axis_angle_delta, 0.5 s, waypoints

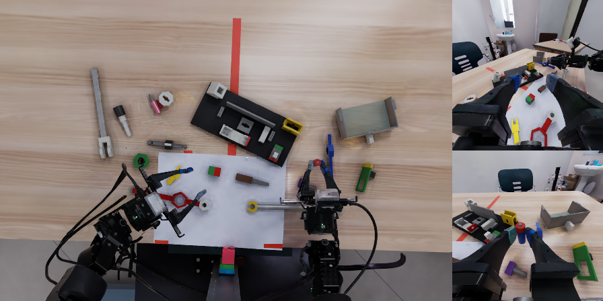R 283 -177 68, 98 7 -17, 6 -100 -4, 15. L 231 81 141, 55 -84 0, -84 -55 -2, 45. Camera 222 20 1209, 7 0 -100, 4 -100 0

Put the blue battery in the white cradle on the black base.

right position: -3.8 4.7 11.1; rotation: 0.60 -0.09 0.79 28.0; gripper: 0.0
left position: -4.0 -10.1 10.7; rotation: -0.29 -0.12 -0.95 14.7; gripper: 4.5
